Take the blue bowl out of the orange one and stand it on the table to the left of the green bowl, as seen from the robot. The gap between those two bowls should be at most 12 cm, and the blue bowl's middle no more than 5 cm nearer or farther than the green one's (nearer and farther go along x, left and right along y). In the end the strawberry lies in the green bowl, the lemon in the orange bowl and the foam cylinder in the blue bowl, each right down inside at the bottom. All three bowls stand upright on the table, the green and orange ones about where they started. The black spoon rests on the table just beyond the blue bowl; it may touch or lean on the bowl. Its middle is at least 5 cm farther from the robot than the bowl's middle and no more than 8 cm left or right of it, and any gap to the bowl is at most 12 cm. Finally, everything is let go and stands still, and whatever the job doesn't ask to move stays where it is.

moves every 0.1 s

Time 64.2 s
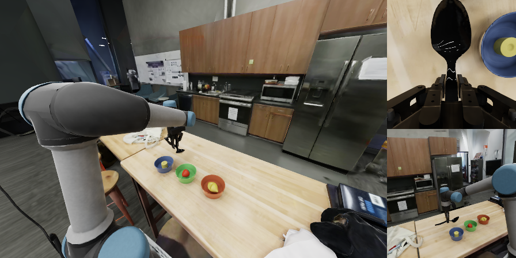C526 R464624433500600500419500442018

hold
hold
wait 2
R500507500
R500513500
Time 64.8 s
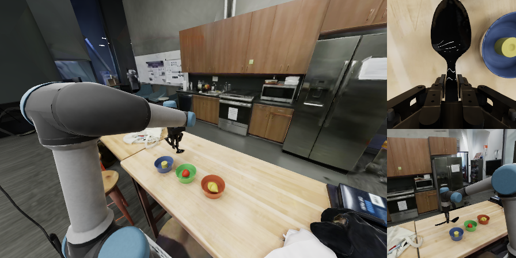C526 R464625433500600500419500442018

R500517500
R500517499
R499517499
R499518499
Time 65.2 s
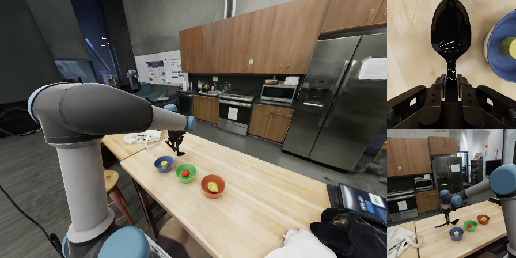C526 R464631433500600500419500442018

R499518499
R499518498
R499518498
R499518498
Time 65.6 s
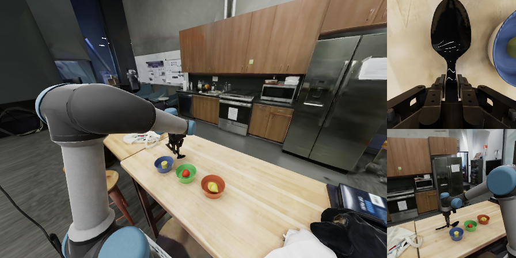C526 R464637433500600500419500442018

R499515498
R499511498
R499506498
R499503498
